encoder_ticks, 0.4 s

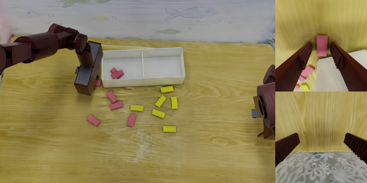R joints 38 107 -94 -107 36 -25 68, 374 -411 80, 0 1 -100, 100 -1 0, 92. L joints 163 -97 -100 -70 13 -37 81, 521 163 16, 1 0 -100, 98 -20 1, 38. Camera 67 -14 1143, 35 1 -94, 3 -100 0
2484,3264,976,828,2462,1765,2819,92,3901,950,906,1247,2200,1624,2975,38

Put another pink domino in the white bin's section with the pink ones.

2484,3261,974,829,2461,1764,2817,92,3896,939,921,1246,2170,1625,2994,12
